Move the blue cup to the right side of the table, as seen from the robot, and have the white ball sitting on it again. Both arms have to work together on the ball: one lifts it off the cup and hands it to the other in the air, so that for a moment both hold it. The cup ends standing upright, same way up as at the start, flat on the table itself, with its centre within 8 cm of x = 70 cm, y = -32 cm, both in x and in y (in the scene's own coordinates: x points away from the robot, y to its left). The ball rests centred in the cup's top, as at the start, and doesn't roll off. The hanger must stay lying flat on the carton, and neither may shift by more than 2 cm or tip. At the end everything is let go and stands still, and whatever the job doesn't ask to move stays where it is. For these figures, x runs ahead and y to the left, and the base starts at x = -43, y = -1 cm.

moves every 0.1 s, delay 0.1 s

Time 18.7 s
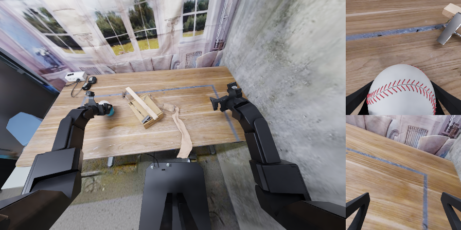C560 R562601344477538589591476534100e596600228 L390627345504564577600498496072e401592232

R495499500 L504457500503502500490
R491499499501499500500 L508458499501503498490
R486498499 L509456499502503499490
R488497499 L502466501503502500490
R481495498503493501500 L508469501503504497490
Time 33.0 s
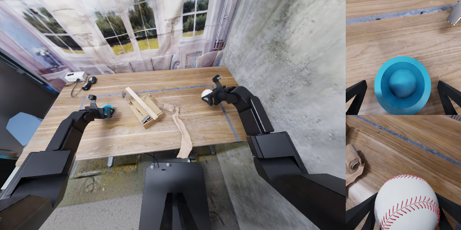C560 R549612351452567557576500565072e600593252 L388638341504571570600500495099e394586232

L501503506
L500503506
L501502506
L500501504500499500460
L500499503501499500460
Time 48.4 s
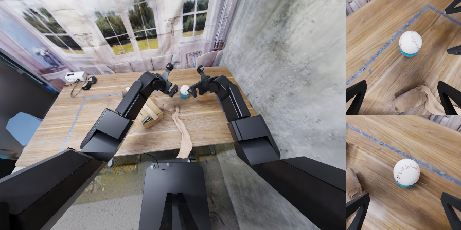C560 R532609366453567557577500564100e585593268 L496604361547571553575500433099e427589275

done
